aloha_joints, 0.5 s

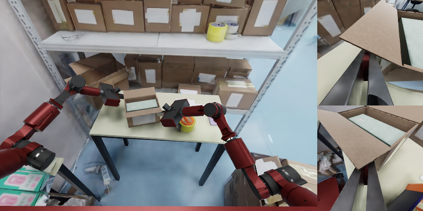R joints 139 -89 -113 -64 54 64 -40, 636 -3 117, 42 72 -55, 86 -51 0, 0. L joints -132 -84 118 -59 -65 55 53, 774 198 113, 40 -73 -55, -88 -48 0, 0. Torso joints 556. Base. Head 0 45. Camera 93 -1 717, 71 0 -70, 0 -100 0
[-2.309, -1.462, 2.053, -1.028, -1.133, 0.966, 0.926, 0.00, 2.420, -1.559, -1.971, -1.119, 0.936, 1.115, -0.702, 0.00, 0.556, 0.000, 0.000, 0.000, 0.000, 0.780]

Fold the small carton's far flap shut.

[-2.312, -1.433, 2.070, -1.167, -1.091, 1.016, 0.793, 0.00, 2.477, -1.570, -1.955, -1.129, 0.922, 1.168, -0.661, 0.00, 0.556, 0.000, 0.000, 0.000, 0.000, 0.777]
